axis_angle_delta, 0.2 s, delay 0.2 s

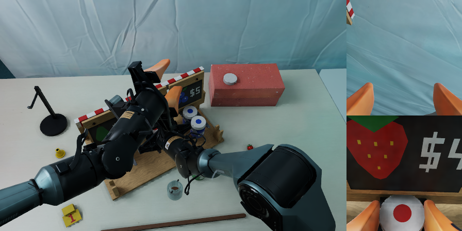R 421 -11 99, 77 40 -50, 46 -89 0, 47. L 375 -56 357, 87 -49 -4, 25 37 90, 62. Camera -13 -46 746, 59 -3 -80, -5 -100 0

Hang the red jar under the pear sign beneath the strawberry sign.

right position: -1.8 -0.9 0.6; rotation: 0.02 -1.00 0.00 0.5; gripper: 6.4
left position: -2.8 1.7 5.0; rotation: 0.58 -0.65 -0.48 10.4; gripper: 6.3
